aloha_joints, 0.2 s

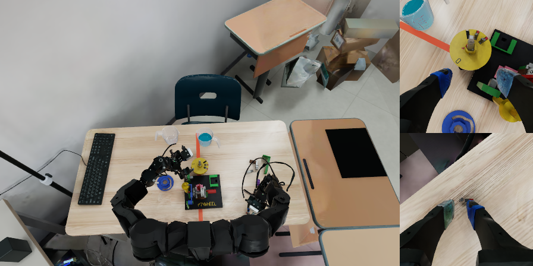R joints 39 39 -77 32 -72 18 80, 155 -246 30, -49 38 -78, 61 79 0, 15. L joints -50 -35 67 74 -52 -28 36, 364 42 156, 29 -58 -76, -90 -45 0, 55. Camera -87 -10 1242, 50 0 -87, -3 -100 -2
[-0.868, -0.612, 1.161, 1.295, -0.907, -0.486, 0.631, 0.60, 0.672, 0.681, -1.338, 0.553, -1.260, 0.320, 1.388, 0.17]

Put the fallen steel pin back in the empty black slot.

[-0.868, -0.612, 1.161, 1.295, -0.907, -0.486, 0.631, 0.61, 0.656, 0.665, -1.334, 0.532, -1.253, 0.304, 1.380, 0.16]
